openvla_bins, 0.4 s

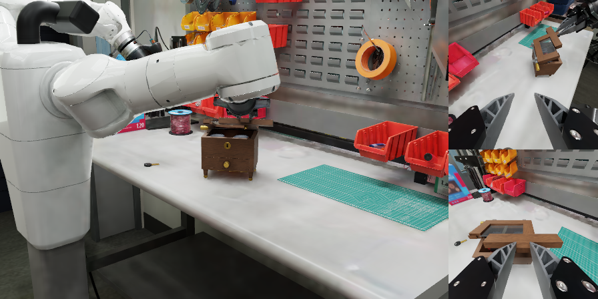R 57 -84 1324, 14 36 92, 98 5 -16, 24. L -183 -183 1528, 65 76 4, -26 27 -93, 36. Camera 471, 0 -96 -28

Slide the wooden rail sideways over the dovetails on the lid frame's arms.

121 128 130 128 128 128 0 128 128 128 128 128 128 110
